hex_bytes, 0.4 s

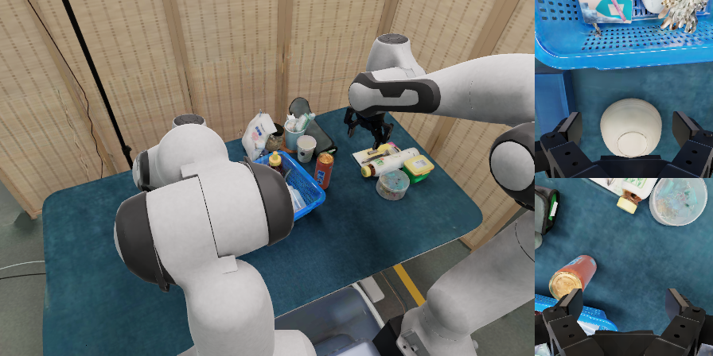R 289 768 775, 0 100 0, 76 0 -65, 75. L -215 883 606, -11 99 -6, 50 0 -86, 80. Camera 1035, 0 77 63, 100 0 0

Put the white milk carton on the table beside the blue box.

8008008008008008001F8AF07AF7B37F477A8320FA
